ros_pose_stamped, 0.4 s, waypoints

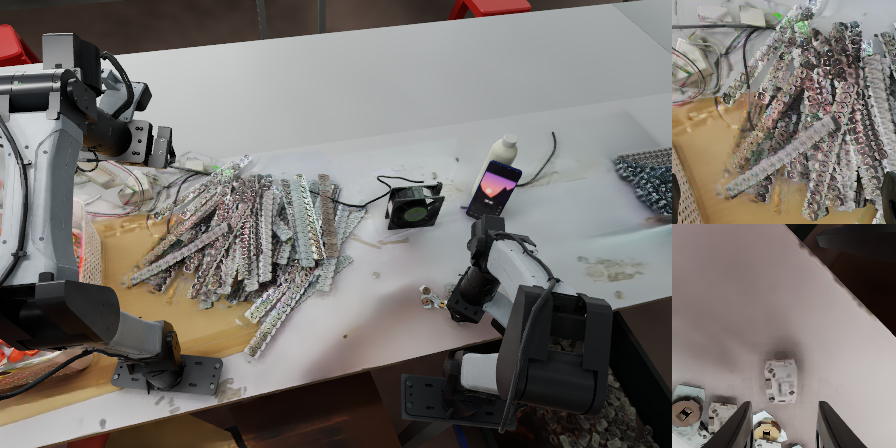R 173 -294 38, -2 1 -100, -87 49 2, 32. L 280 321 323, 49 0 -87, 0 -100 0, 98. Camera -192 -39 842, 57 3 -82, 8 -100 3
right_pose: {position: {x: 0.1730, y: -0.2940, z: 0.0381}, orientation: {x: 0.506, y: -0.862, z: -0.010, w: 0.004}}
right_gripper: {position: 0.0320}
left_pose: {position: {x: 0.2804, y: 0.3209, z: 0.3231}, orientation: {x: -0.967, y: 0.001, z: -0.255, w: 0.000}}
left_gripper: {position: 0.0982}

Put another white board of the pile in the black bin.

right_pose: {position: {x: 0.1746, y: -0.2948, z: 0.0115}, orientation: {x: 0.514, y: -0.858, z: -0.004, w: 0.001}}
right_gripper: {position: 0.0325}
left_pose: {position: {x: 0.2804, y: 0.3207, z: 0.3231}, orientation: {x: -0.967, y: 0.001, z: -0.255, w: 0.000}}
